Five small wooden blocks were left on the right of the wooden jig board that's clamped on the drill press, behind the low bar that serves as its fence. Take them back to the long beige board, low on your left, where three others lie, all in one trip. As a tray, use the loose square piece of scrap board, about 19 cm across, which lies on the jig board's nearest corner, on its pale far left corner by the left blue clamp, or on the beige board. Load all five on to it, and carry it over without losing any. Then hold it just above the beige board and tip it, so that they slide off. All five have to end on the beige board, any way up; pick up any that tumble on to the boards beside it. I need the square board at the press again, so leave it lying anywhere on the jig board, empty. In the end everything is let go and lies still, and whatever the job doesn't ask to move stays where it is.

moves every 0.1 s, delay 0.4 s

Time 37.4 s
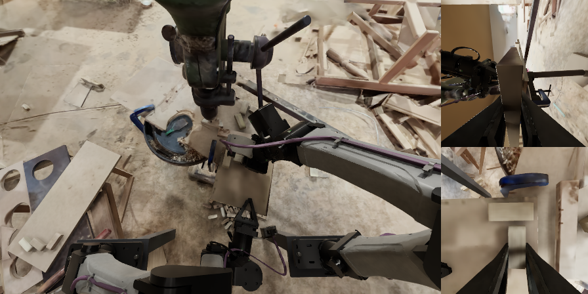C570 R519644290462592506525504597023 L523646259524504597497600497018

R501499497 L498501501
R501499497 L499501502
R501500497 L499501501
R500499498 L499500501
L498500501
L498500501
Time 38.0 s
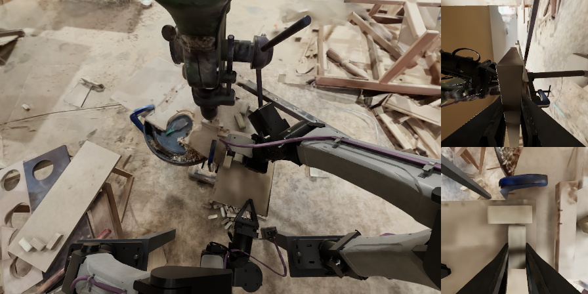C570 R519644290462592506525504597023 L523646258525504597498600497018

L499499501
L499499501
hold
R500501500500499501527
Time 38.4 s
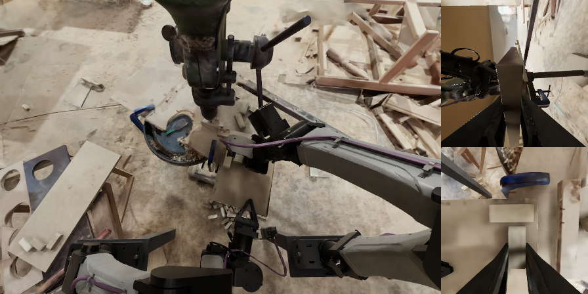C570 R519644290462592504524505597023 L523647258525504597497600497018

R500502500500499500527
R504491497498499499523
R508481493496498498500
R511469501500498503500
R514460509505499508500
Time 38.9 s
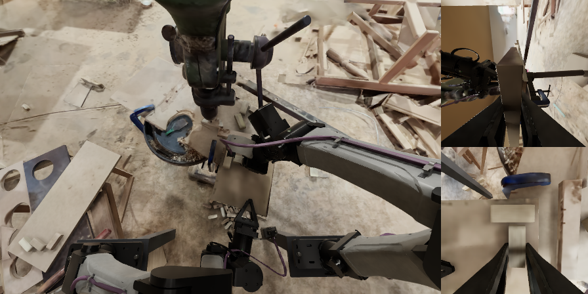C570 R519644289462592504524506597037 L523647258525504597497600497018

R525465515508502511500
R531473517509504512500
R535484515508505511500
R535495515506506509500
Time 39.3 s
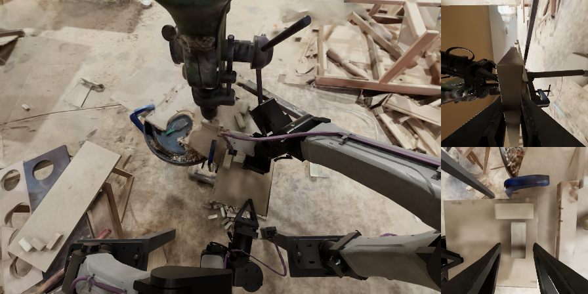C570 R520639289461592502524508597049 L523647258524504597497600497018

R532499520506507508500
R530500525506508508500
R526504530505508507500
R521509534504508505500
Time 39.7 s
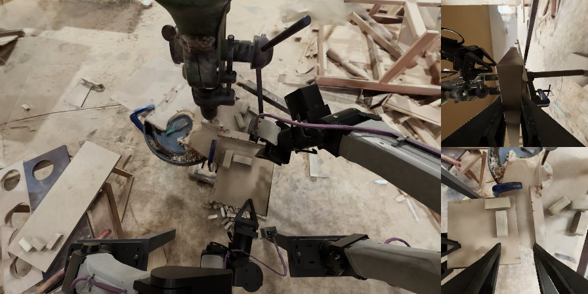C570 R531630296452587513533504594049 L523647258524504597497600497018

R517513538502508504500
R511508533503506503500
R505506538504506502500
R500508541504507502500
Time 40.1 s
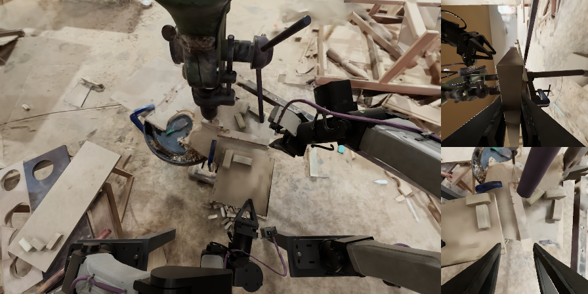C570 R542630304448582522544504590049 L523647258524504597497600497018

R498513545502508502500
R494515542502508501500
R491513537502507500500
R490511533502506499500
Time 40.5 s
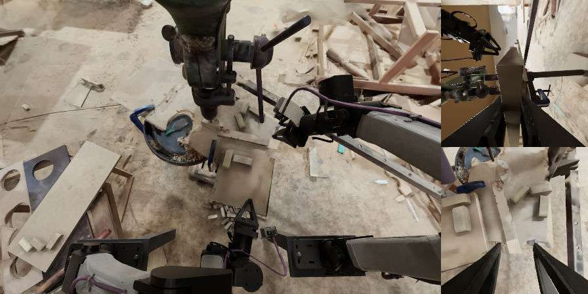C570 R546633314448581526550504587049 L523647258524504597497600497018

R489510528502504499500
R492509521502504499500
R495509517502504498500
R495508515502503498500
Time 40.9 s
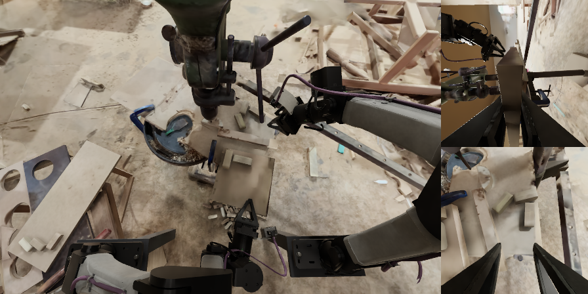C570 R544638326448580529555505583049 L523647258524504597497600497018

R495507515502503498500
R495507514502502498500
R496507513502502498500
R496508512502502498500
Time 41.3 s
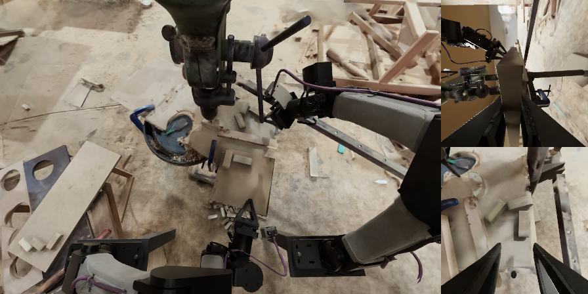C570 R541639331448580531557505582049 L523647258524504597497600497018

R496508511502502498500
R497507509501502498500
R498506508501502498500
R499505507502502498500
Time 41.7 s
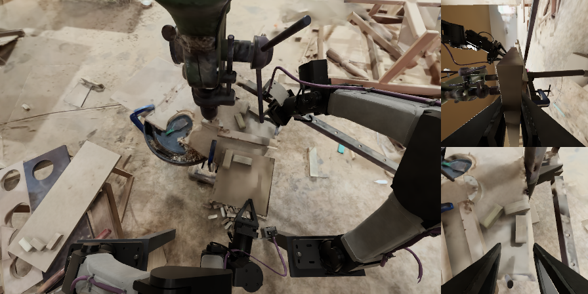C570 R540640334449580532558505581049 L523647258524504597497600497018

R500506505
R500506504
R500506503
R500506502
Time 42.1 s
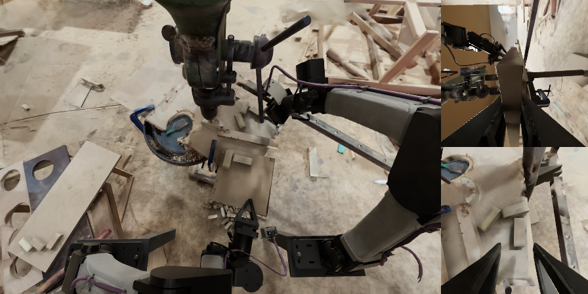C570 R539641336449580533559505581049 L523647258524504597497600497018

R500506501
R501504500
R501503499
R501502498
